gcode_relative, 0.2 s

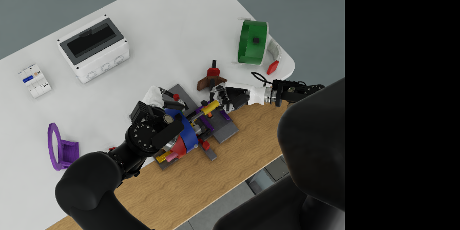R 415 -138 99, -3 88 47, 100 5 -3, 19, tips -110 117 151, -123 162 166, -106 114 121, -122 112 104, -143 110 95. L 445 -28 204, 3 -90 -44, 92 20 -33, 15, tips 48 118 186, 51 169 197, 52 125 145, 71 130 131, 93 133 126. Camera 27 244 1173, 36 -22 -91, -52 -85 0

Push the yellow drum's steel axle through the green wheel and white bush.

T1 G91 G1 X-0.6 Y4.4 Z0.3 A0.0 B0.0 C0.0 S0.0
T2 G91 G1 X0.0 Y0.0 Z0.0 A0.0 B0.0 C0.0 S0.0
